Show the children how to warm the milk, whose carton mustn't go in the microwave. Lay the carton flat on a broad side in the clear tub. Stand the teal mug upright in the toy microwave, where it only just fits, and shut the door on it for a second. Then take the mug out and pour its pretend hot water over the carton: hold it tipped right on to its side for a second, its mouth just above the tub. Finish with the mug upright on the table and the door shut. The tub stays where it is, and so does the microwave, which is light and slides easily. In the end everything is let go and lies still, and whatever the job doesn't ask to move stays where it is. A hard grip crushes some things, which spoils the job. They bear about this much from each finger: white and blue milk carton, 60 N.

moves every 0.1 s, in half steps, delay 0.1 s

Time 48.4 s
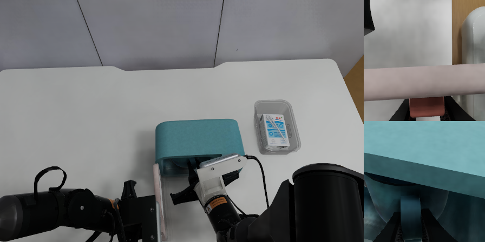C561 R508658307467547582593499537013 L485658269550587500511494401019

R500500500500500500514
R500500500500500500509
R500500500500500500506
hold
hold
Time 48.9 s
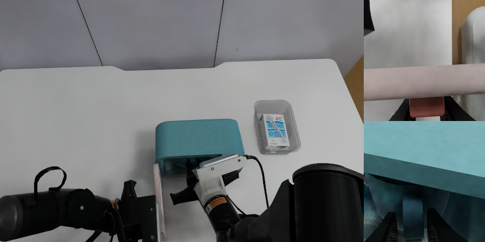C561 R508658307467547582593499537023 L485658269550587500511494401019

hold
R508500502498502500500
R514500505496506500500
R524500507494508500500
R531504512494512498500
R538506508492514496500
R542508504492514494500
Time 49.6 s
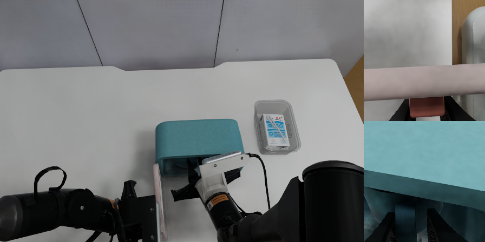C561 R510657308470548582594502533023 L485658269550587500511494401019

R541508486492508494500
R539508472490504493500
R536508458490500491500
R528508455490500491500
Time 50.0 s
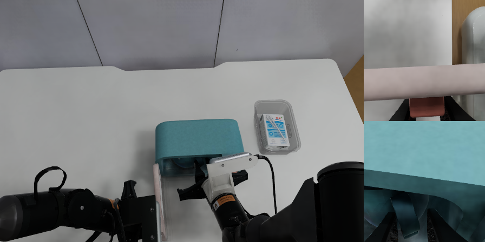C561 R514657306473552581595503530023 L485658269550587500511494401019

R524506459490498491500
R522506469492500492500
R521506473494500492500
R519506477496500494500
